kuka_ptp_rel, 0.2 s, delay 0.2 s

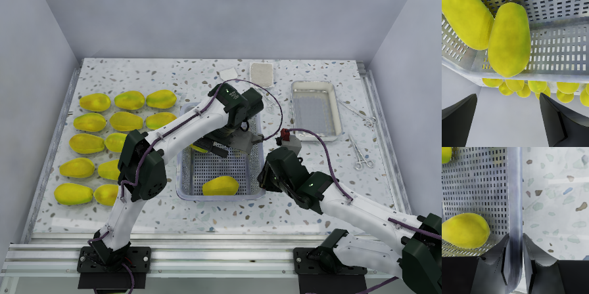R joints 44 63 33 -19 15 44, 222 -120 96, 65 26 -71, 2 -94 -33, 14. L joints -49 126 121 -86 -23 59, 340 65 158, 29 26 -92, -93 32 -20, 75. Camera -159 7 962, 49 0 -87, 1 -100 0

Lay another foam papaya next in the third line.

R: GRIP(0.0)
L: PTP_REL {A1 0.02, A2 -0.03, A3 0.05, A4 -0.07, A5 0.09, A6 -0.06}
L: GRIP(75.9)
